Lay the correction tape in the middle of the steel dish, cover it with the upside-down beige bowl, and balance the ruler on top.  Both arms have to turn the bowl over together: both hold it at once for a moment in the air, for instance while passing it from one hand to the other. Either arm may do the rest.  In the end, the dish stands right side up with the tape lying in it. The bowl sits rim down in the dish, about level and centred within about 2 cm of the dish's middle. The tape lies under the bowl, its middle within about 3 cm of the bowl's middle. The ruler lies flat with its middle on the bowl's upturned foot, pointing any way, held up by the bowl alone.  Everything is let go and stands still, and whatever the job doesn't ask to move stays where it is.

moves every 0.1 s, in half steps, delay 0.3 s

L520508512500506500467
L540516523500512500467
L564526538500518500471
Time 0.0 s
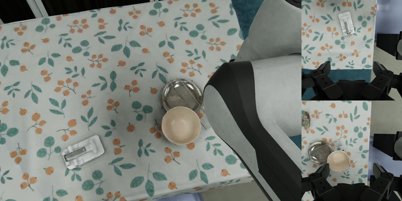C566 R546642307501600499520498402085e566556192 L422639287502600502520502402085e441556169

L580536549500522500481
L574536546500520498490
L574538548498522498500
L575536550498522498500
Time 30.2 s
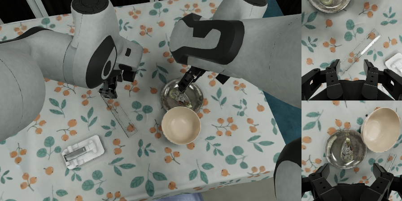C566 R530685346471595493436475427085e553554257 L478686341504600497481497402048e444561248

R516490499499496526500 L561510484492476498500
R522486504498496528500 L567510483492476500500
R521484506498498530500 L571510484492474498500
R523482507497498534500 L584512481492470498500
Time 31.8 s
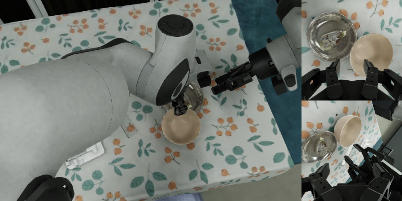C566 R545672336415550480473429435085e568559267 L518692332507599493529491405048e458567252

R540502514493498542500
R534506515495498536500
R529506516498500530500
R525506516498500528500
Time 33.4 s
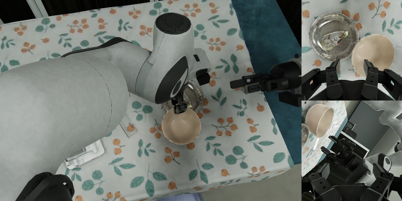C566 R556666334403502477512418444085e583576284 L518692333508599493530491405048e458567253

R503506505
hold
hold
R498496500
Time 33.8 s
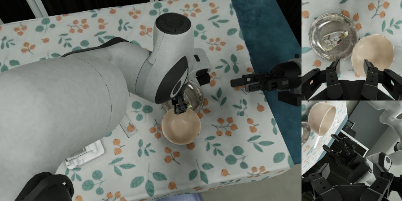C566 R557668335402500478513419443085e584578285 L518692333508599493530491405048e457567253

R498496498
R498498498
R498498498
R498498498
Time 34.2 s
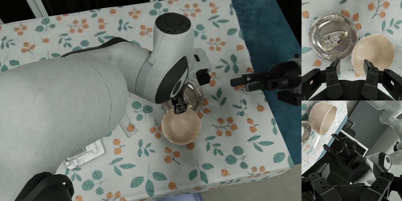C566 R557668336402500478513419442085e585579285 L518692333508599493530491405048e457567253

R498498498
R498498498
R498498498
R498498498
R499498496
R499498496
R499500496
R499500496
R499500496
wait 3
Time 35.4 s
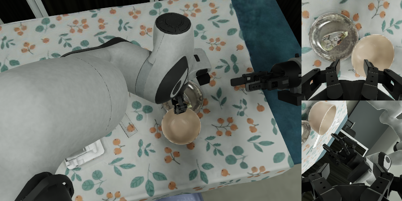C566 R557668335402500478513419442085e585578285 L518692333508599493530490405048e457567253

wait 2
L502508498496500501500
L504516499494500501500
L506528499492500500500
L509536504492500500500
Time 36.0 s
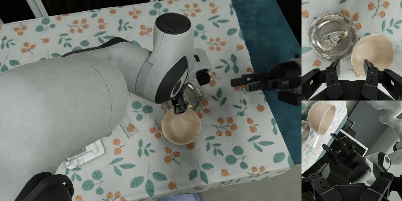C566 R557667335402500478513419442085e585578285 L517692332508599492530490405048e458568253

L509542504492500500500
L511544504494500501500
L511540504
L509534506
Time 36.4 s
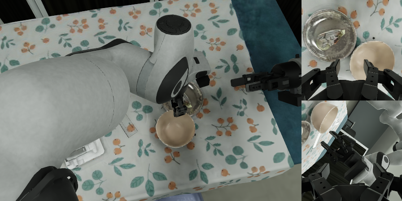C566 R557668335402500478513419442085e585578285 L518696331507599488530486406048e458570255

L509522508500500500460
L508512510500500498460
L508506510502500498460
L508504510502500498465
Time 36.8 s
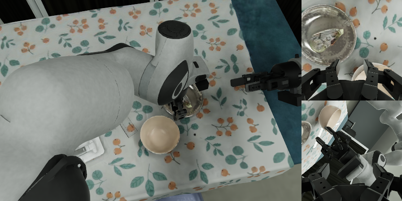C566 R557668335402500478513419442085e584578285 L518702330507599485530484406044e459572258

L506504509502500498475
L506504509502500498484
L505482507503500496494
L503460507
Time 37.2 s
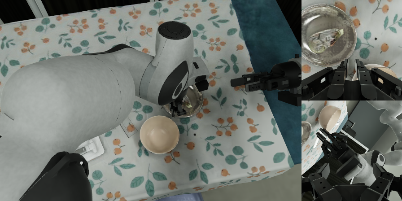C566 R557668335402500478513419443085e584578285 L518702330507599485530484406007e459573259

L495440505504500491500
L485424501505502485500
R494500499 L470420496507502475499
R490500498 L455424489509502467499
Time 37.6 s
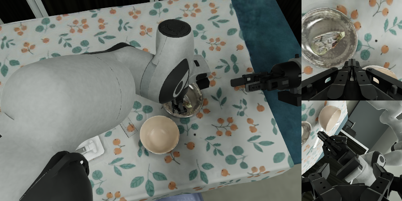C566 R557668335402500478513419443085e584578285 L520700332509599486530484406001e458572258

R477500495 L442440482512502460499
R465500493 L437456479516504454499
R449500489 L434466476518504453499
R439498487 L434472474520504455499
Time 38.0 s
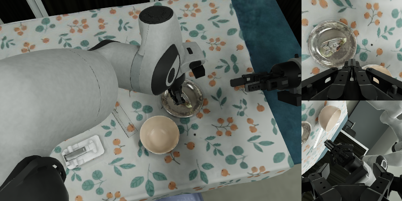C566 R556668335402500478513419443085e584577285 L519690335527596488526481405001e452568255

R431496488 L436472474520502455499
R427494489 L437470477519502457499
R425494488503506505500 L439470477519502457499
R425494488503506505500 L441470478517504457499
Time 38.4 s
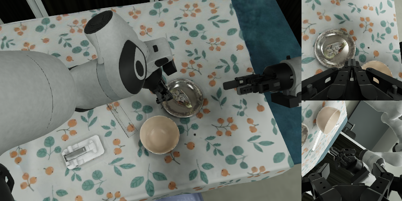C566 R550669333403501476513418444085e581576284 L512685335553584493519481404001e442563252

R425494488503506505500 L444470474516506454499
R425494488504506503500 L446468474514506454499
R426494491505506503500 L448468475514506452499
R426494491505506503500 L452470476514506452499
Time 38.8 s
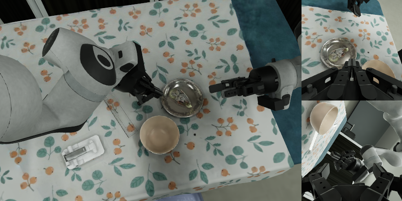C566 R539669330403501475513418445085e577573282 L504681336573568500514485402001e434562250

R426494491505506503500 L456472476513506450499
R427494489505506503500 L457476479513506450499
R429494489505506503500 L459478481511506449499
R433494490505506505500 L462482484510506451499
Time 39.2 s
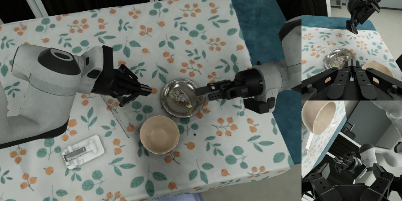C566 R529669328403501475513418445085e573570281 L497675335588547504509491401001e426562250

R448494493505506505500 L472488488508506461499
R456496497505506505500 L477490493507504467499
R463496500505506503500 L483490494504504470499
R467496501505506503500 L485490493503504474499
